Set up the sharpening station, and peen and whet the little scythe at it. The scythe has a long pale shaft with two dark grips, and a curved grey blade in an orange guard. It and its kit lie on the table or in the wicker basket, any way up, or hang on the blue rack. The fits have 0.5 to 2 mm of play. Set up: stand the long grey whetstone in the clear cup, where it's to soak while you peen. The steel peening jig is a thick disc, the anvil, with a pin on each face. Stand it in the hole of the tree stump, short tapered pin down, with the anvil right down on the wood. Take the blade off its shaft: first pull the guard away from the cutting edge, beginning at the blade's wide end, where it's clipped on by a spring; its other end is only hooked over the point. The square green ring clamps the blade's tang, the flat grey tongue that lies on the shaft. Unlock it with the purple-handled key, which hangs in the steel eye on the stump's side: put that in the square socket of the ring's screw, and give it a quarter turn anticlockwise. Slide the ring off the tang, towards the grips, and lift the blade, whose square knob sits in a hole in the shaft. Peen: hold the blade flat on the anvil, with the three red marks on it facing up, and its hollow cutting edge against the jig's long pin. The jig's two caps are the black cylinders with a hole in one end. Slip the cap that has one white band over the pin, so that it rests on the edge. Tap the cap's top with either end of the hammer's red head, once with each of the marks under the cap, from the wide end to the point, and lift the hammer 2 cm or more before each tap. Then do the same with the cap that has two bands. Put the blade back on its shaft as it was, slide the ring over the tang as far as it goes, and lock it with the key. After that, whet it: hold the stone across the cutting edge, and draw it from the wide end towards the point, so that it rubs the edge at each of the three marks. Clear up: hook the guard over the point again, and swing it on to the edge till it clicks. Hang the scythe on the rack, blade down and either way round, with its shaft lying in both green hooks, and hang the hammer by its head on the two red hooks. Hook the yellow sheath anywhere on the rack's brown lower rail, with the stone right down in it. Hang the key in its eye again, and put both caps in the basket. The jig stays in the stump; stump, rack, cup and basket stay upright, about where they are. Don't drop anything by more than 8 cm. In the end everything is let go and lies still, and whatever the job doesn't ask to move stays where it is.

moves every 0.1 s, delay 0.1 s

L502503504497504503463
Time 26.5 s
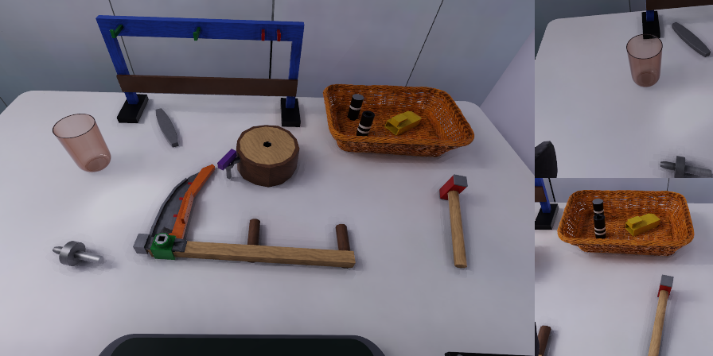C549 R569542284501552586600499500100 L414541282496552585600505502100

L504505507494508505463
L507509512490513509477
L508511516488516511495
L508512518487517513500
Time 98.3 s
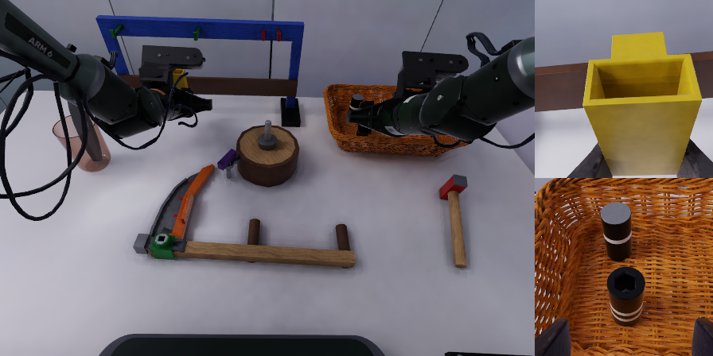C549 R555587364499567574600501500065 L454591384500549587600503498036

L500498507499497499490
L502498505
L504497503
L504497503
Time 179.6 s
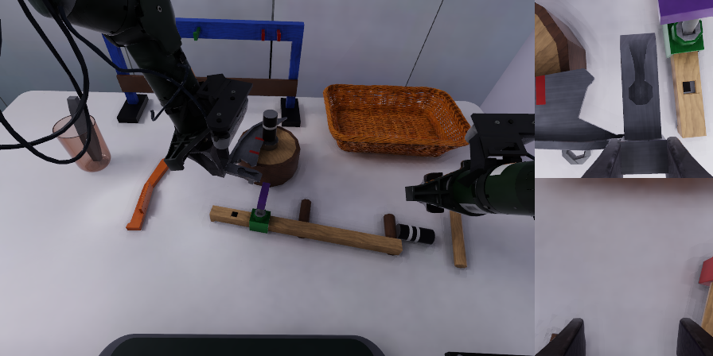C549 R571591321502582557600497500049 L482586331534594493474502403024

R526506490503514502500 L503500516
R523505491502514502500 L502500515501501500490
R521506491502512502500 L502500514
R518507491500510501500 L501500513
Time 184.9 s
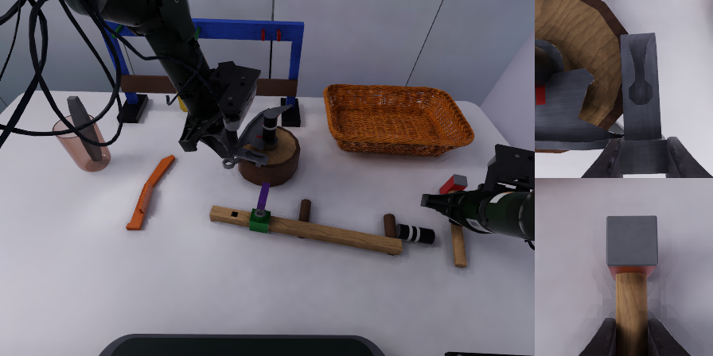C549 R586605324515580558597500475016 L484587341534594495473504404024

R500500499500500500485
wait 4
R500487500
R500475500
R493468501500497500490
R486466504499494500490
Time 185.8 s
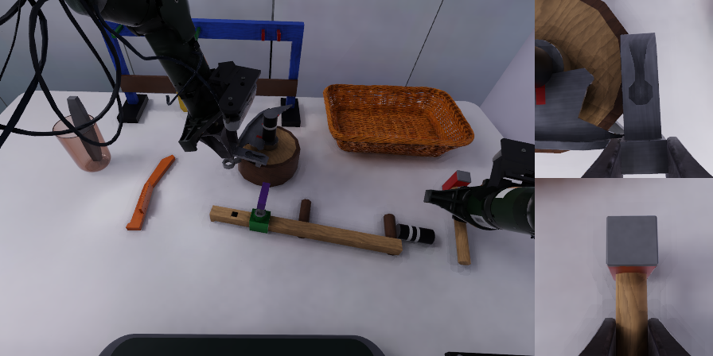C549 R586601324514580558597501475016 L484587341534594495473504404024

R474471509499488500490
R465476512499484499490
R463481512500483499490
R462480512500483499490
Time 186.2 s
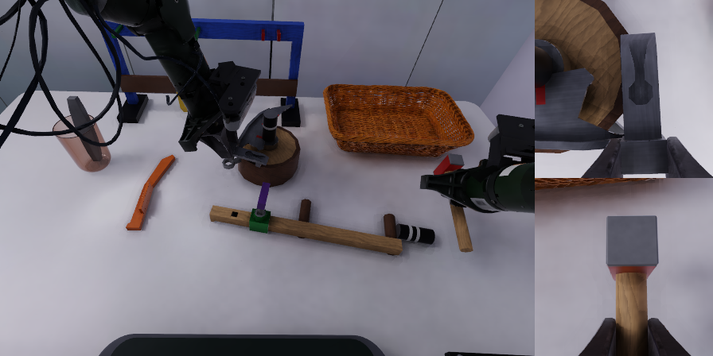C549 R578593326507581558599501486016 L484587341534594495473504404024

R461479513500484500490
R460479514500483500490
R459478514499483500490
R458478513499483499490
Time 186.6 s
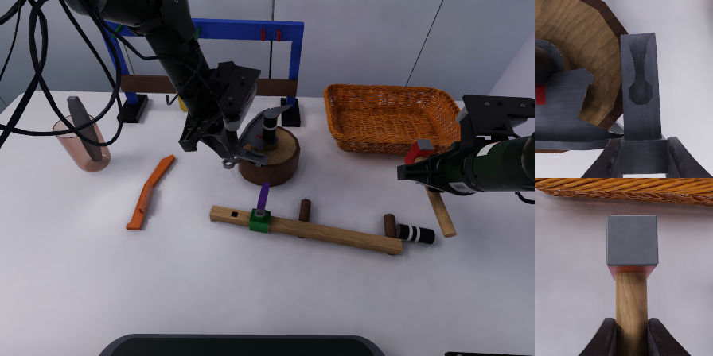C549 R566588330497582558600501504016 L484587341534594495473504404024

R457477512499483499490
R470482509500487499490
R470482509499488499490
R466481510499488499490
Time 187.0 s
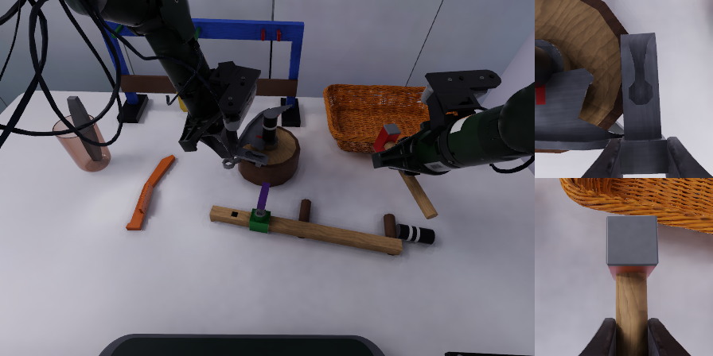C549 R554583333488583555598500522016 L484587341534594495473505404024

R459479511498486500490
R467484509498488500490
R468485508497488499490
R464484508497487499490
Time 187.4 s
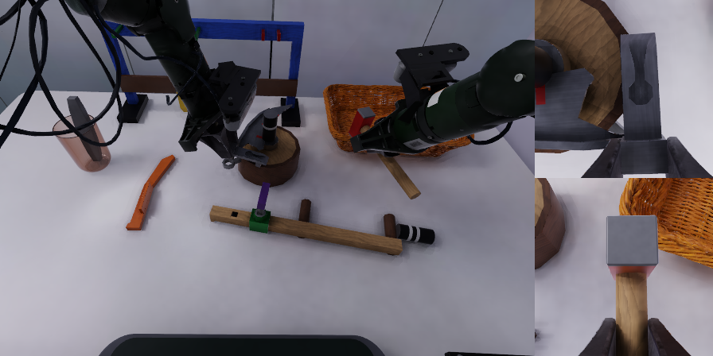C549 R543578337481583552594500534016 L484587341534594495473505404024

R459482509497486499490
R466484507498488499490
R466484507498488499490
R464483507497488498490
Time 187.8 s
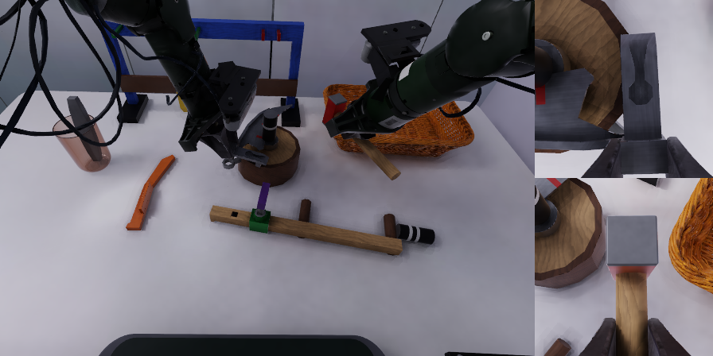C549 R533573340476585547589500546016 L484587341534594495473505404024

R460482508497487498490
R467484506498489499490
R471486505498490499490
R475487504498491499490
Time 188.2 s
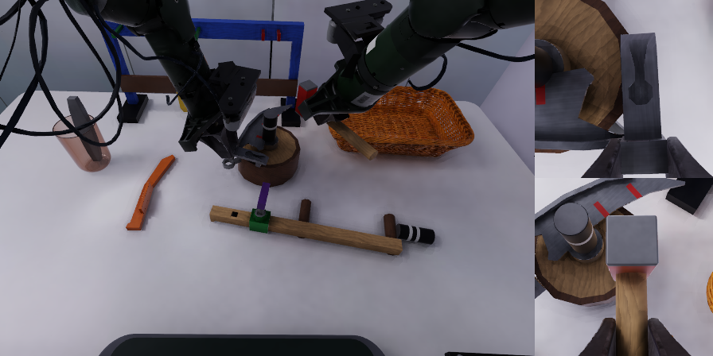C549 R522569343472587541583500556016 L484587341534594495473505404024

R476488503498492499490
R479488502499493500490
R482490501499494500490
R485491501499495500490
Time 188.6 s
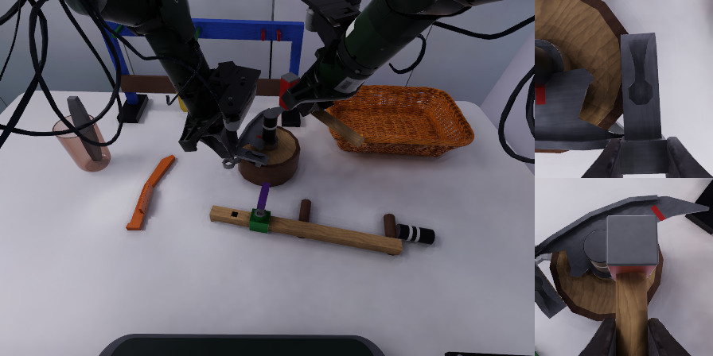C549 R516567345470588538579500562016 L484587341534594495473505404024

R486491501499496500490
R487491500499496500490
R487492500499496500490
R488492500500496501490
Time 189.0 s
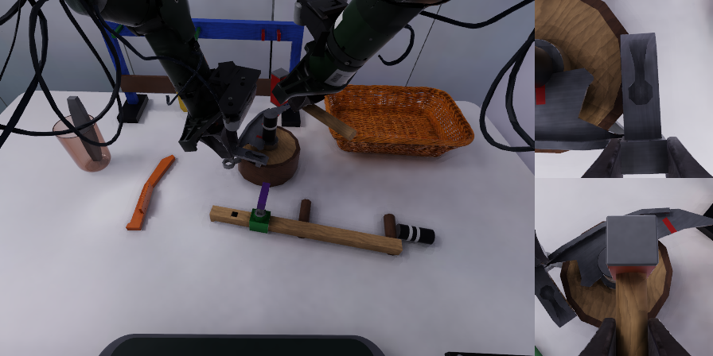C549 R512566346470588536577500564016 L484587341534594495473505404024

R490492500500496501490
R492493499500497501490
R494494498
R495494498
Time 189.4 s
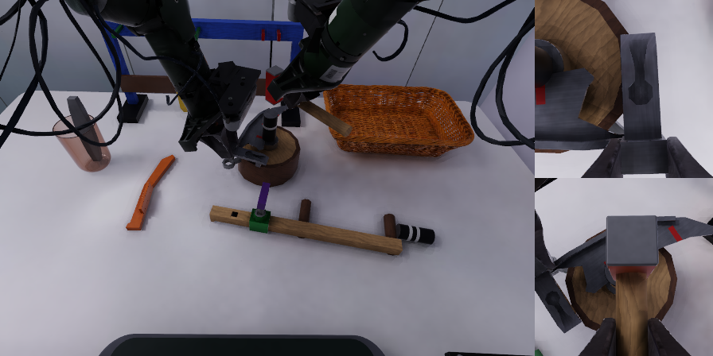C549 R511565347469588536575500566016 L484587341534594495473505404024

R495494498
R495495498
R496496498
R498497499
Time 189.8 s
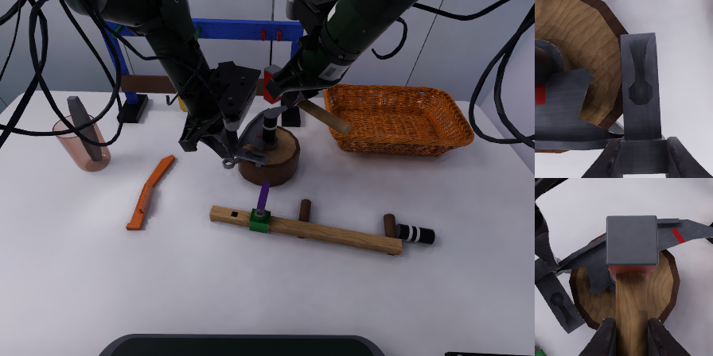C549 R510564346468588535575501566016 L484587341534594495473505404024

R499498499
hold
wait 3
R500514501
R500529501
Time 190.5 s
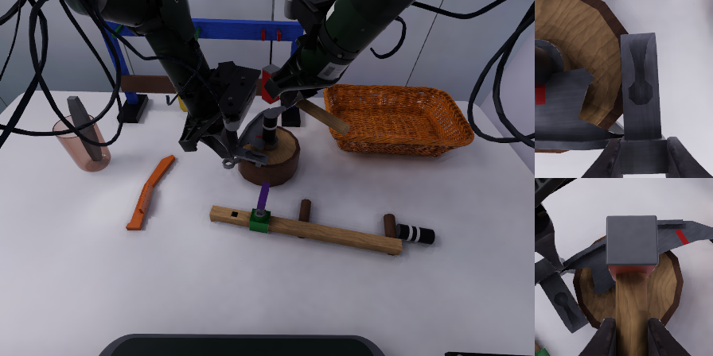C549 R509564346468588535574501567016 L484587341534594495473505404024

R500542502
R501537501 L501500500
R501529502
R502527499
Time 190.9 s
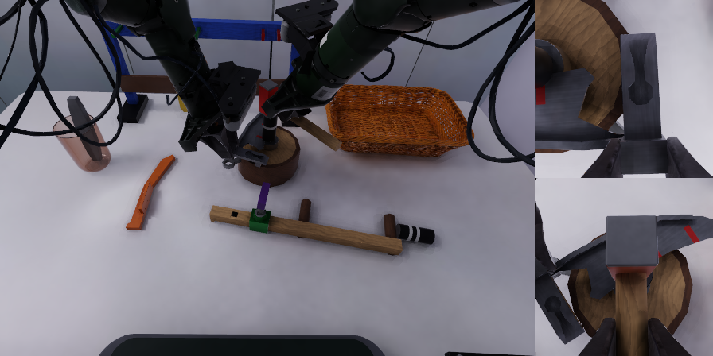C549 R508571347466587536574501567016 L484587341534594495473504404024

R504511497
R505494494497500497490
R506481492496500496490
R506481494496500497490
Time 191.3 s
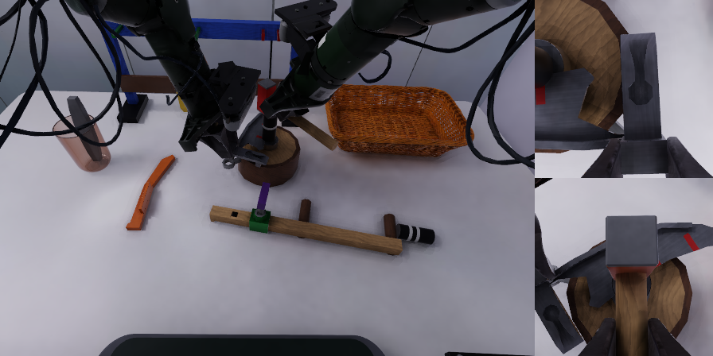C549 R508571347466587537574501567016 L484587341534594495473505404024

R504478497
R503478500
R503485500 L501499499
R503490501 L500497497
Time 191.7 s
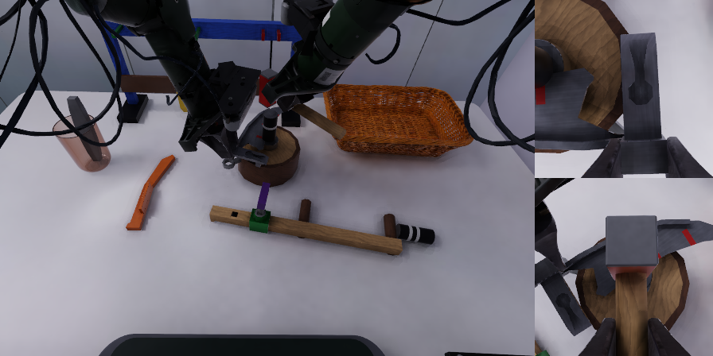C549 R508565346467588534573501568016 L484587341534594495473505404024

R503495501 L498497492
R503497501 L496498487
R503497501 L494498482
R503497501 L493498478
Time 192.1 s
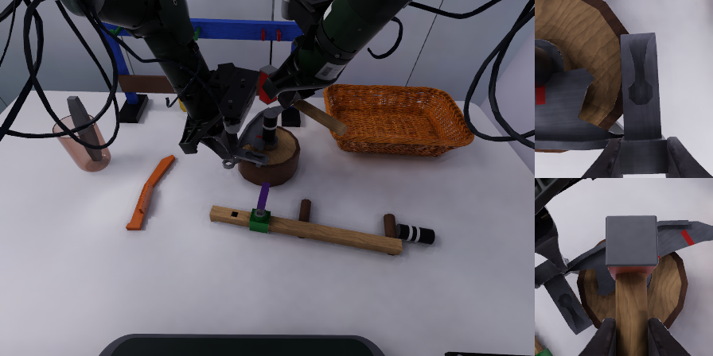C549 R509564346467588534573501568016 L484587341535594498474507404024

R502497501 L493497480497501500490
R502498500 L492496479496501500490
L492496479495501500490
L493496479495501501490
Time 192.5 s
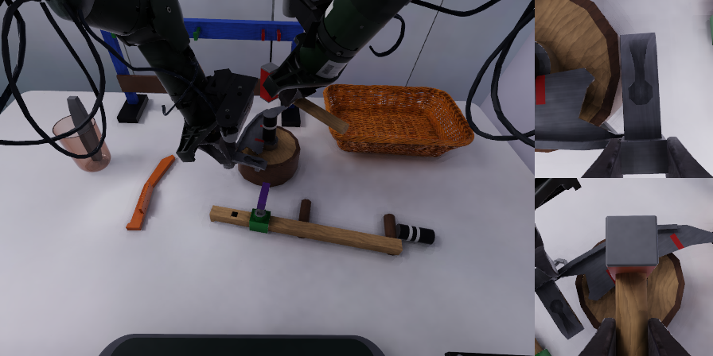C549 R509563346467588535574501568016 L484588338535594500475509404024

L493496480496501501490
L495496482496501501490
L497497485496501500490
L497498487496501500490
